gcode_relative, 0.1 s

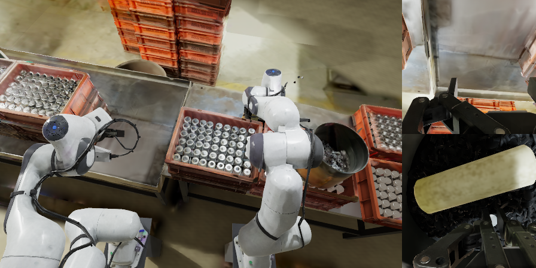R 629 -375 140, -8 -13 -99, 85 -52 0, 14. L 347 352 388, 46 -1 -89, 1 100 -1, 88. Camera -84 -37 1192, 49 1 -87, 6 -100 1

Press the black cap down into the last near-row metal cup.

T1 G91 G1 X2.1 Y3.7 Z23.8 A0.2 B0.1 C1.9 S0.0
